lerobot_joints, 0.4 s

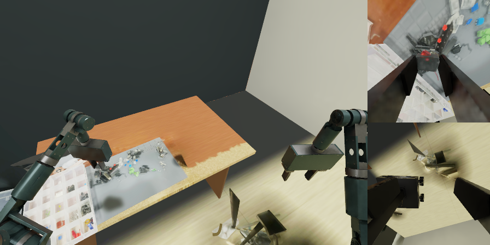R joints -70 72 100 -112 18 134 -5, 472 -423 139, -1 -1 -100, 3 -100 1, 80. L joints -116 -83 114 -93 -17 113 -18, 564 376 75, 2 0 -100, -14 -99 -1, 30. Torso joints 56. Base. Camera 109 0 725, 75 0 -66, 0 -100 0
{"right_j1.pos": -70.3, "right_j2.pos": 72.1, "right_j3.pos": 99.9, "right_j4.pos": -111.9, "right_j5.pos": 17.6, "right_j6.pos": 133.9, "right_j7.pos": -4.9, "right_grip.pos": 100, "left_j1.pos": -115.7, "left_j2.pos": -82.8, "left_j3.pos": 114.3, "left_j4.pos": -93.1, "left_j5.pos": -17.0, "left_j6.pos": 112.5, "left_j7.pos": -18.2, "left_grip.pos": 37, "t1.pos": 56.0, "forward.pos": 0.0, "left.pos": 0.0, "turn_left.pos": 0.0}

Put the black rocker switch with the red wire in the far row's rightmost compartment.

{"right_j1.pos": -70.3, "right_j2.pos": 72.1, "right_j3.pos": 99.9, "right_j4.pos": -111.9, "right_j5.pos": 17.6, "right_j6.pos": 133.9, "right_j7.pos": -4.9, "right_grip.pos": 100, "left_j1.pos": -116.5, "left_j2.pos": -83.2, "left_j3.pos": 97.5, "left_j4.pos": -87.3, "left_j5.pos": -10.0, "left_j6.pos": 112.5, "left_j7.pos": -35.1, "left_grip.pos": 29, "t1.pos": 56.0, "forward.pos": -0.1, "left.pos": 0.0, "turn_left.pos": 0.0}
